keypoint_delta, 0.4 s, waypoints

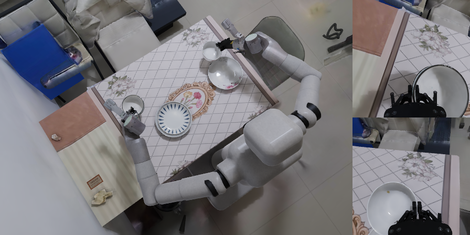R 247 1382 722, -56 73 38, 66 12 74, 4. L -260 1375 312, -31 86 41, 60 -16 79, 8. Camera 1497, 0 98 21, 100 0 0

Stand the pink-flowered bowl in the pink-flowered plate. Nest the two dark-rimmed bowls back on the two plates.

R564501429525519498520517490 L500500500496502494505499506
